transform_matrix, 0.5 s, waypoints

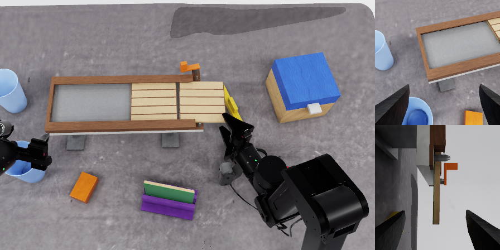R 383 -162 100, 90 44 -2, 2 0 100, 65. L 311 262 233, 73 -22 -64, -28 -96 0, 72. Camera -13 -14 928, 43 -6 -90, -6 -100 4
right matrix: -0.444 0.021 0.896 0.383 0.896 -0.005 0.444 -0.162 0.013 1.000 -0.016 0.100; gripper: 0.065
left matrix: 0.616 -0.285 0.735 0.311 -0.183 -0.959 -0.218 0.262 0.766 0.000 -0.643 0.233; gripper: 0.072

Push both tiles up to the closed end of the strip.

right matrix: -0.168 0.441 0.882 0.360 0.794 -0.470 0.386 -0.167 0.584 0.765 -0.271 0.114; gripper: 0.070
left matrix: 0.615 -0.284 0.736 0.311 -0.183 -0.959 -0.217 0.262 0.767 -0.001 -0.641 0.233
